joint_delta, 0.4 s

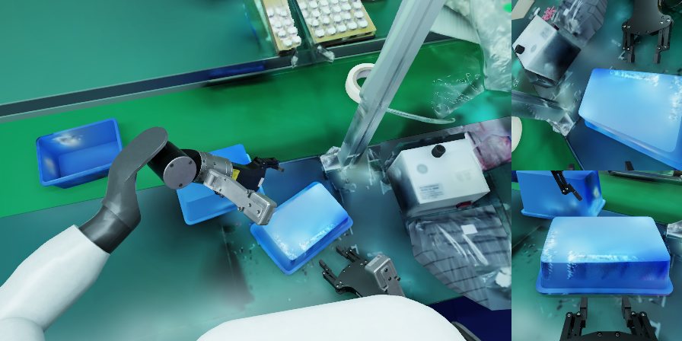R joints -59 25 -2 -120 9 -8 7, 245 -177 25, 83 39 -41, 42 -91 0, 43. L joints -52 27 66 -85 8 -9 -57, 419 -75 106, 1 -71 -71, -61 56 -56, 65. Camera 107 28 833, 43 -10 -90, -22 -97 0

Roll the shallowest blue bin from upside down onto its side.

R500500500500500500500501 L384345627644540498402501
